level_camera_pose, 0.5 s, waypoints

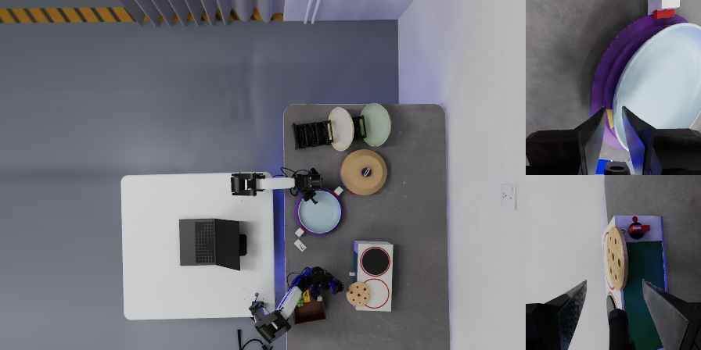R 333 1883 -500, 90 24 -36, -23 97 8, 65. L 179 1954 -93, 24 91 -34, 54 -42 -73, 19. Camera 2005, -1 100 0, 100 1 0
R583971125590524464477597508065 L545988227524591466554458427019

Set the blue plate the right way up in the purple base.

R591970120590524463478597509066 L545988227524591466554458427020
